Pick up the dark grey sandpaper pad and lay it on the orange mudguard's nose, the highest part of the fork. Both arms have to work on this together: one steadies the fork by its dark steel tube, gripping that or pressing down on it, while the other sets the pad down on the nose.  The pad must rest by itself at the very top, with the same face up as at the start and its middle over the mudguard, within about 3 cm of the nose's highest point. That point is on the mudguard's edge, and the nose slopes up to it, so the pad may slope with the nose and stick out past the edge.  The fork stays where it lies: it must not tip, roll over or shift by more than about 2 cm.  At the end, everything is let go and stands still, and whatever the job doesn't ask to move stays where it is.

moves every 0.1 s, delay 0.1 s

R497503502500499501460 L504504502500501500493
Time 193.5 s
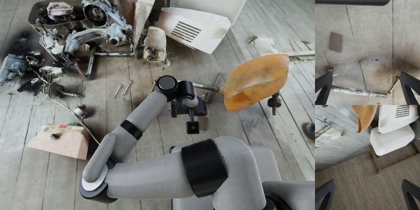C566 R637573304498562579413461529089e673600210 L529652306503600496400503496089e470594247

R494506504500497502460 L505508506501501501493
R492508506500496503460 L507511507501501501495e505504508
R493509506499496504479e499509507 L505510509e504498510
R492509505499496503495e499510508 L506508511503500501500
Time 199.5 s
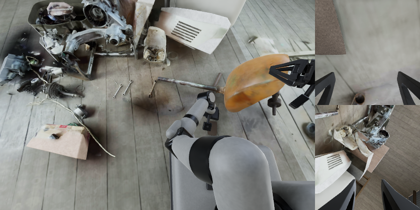C566 R596606332422538550446419478033e682582239 L568716328502600506402501520082e517624273

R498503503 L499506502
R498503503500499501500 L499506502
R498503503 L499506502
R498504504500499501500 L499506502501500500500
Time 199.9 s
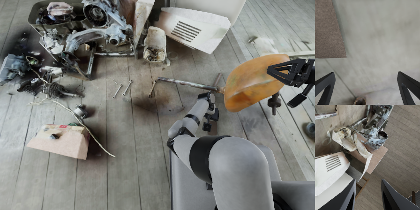C566 R594607333421538548447419477033e682581241 L568718328502600506402501520082e519625273

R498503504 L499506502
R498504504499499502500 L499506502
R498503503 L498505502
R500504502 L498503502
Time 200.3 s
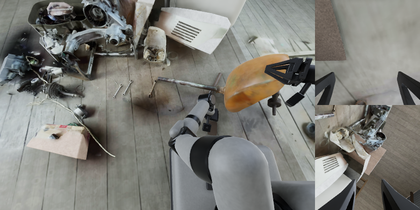C566 R593608334420537547448418476033e682579243 L569720328503600506402501521082e520625273

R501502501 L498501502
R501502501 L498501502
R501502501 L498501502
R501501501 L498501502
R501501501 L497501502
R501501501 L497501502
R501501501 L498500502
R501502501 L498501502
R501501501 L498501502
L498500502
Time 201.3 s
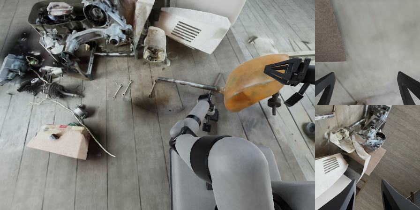C566 R593608334420537547449418476033e682579244 L569720328503600506402501521082e521625273

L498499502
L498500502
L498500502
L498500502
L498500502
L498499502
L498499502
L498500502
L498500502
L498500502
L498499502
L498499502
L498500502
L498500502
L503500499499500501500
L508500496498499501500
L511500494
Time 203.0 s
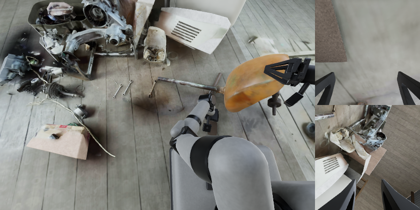C566 R593608334420537547449417476033e682579244 L570720328502600506402501520082e521625274

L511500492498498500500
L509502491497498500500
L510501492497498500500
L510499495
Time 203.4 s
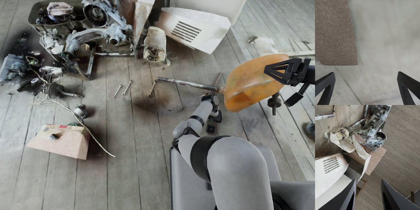C566 R593608334420537547449417476033e682579244 L575720325502600503402501519082e524626273

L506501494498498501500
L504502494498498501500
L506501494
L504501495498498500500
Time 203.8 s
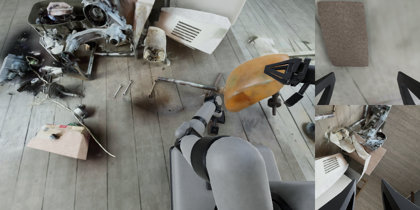C566 R593608334420537547449417476033e682579244 L578720323501600502402501518082e525626273

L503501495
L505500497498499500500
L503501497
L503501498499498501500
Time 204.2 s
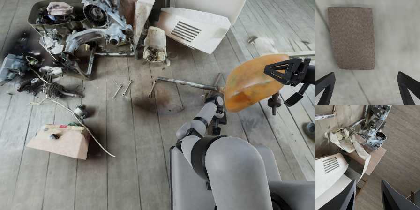C566 R593608334420537547449417476033e682579244 L580720322501600500401501517082e526627273

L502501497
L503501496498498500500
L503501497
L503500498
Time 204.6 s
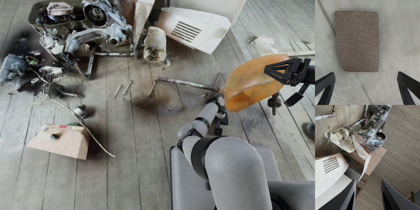C566 R593608334420537547449417476033e682579244 L581720321501600499401501516082e528627272

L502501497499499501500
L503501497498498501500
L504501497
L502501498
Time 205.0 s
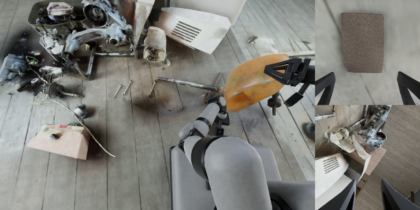C566 R593608334420537547449417476033e682579244 L583720320500600497401501516082e529627272

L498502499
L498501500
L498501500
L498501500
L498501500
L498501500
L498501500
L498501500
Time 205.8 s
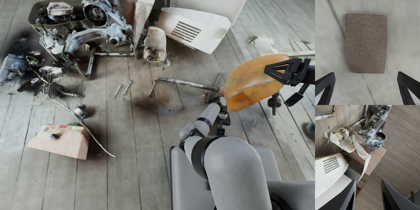C566 R593608334420537547449417476033e682579244 L583720320500600497401501515082e529628272

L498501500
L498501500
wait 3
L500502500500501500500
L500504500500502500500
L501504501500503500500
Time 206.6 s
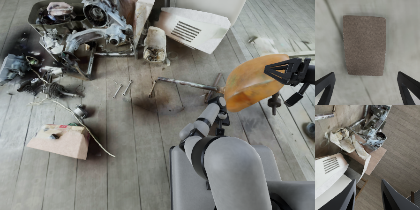C566 R593608334420537547449417476033e682579244 L582722319500600496401500515082e530627273

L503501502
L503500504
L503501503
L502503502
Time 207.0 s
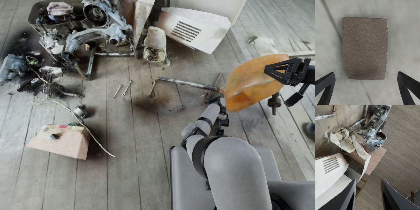C566 R593608334420537547449417476033e682579244 L583723319500600495401500516082e531627273

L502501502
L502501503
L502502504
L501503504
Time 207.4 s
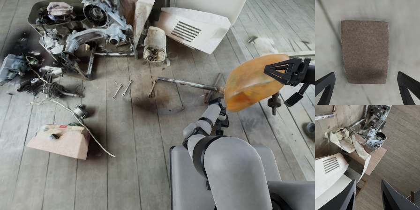C566 R593608334420537547449417476033e682579244 L583725318499600495401500517082e532627274

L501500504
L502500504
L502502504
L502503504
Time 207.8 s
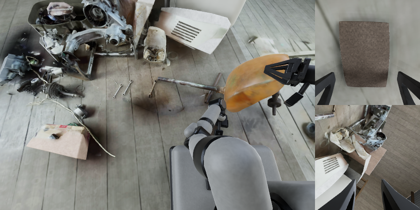C566 R593608334420537547449417476033e682579244 L583727318499600495401500516082e534626274

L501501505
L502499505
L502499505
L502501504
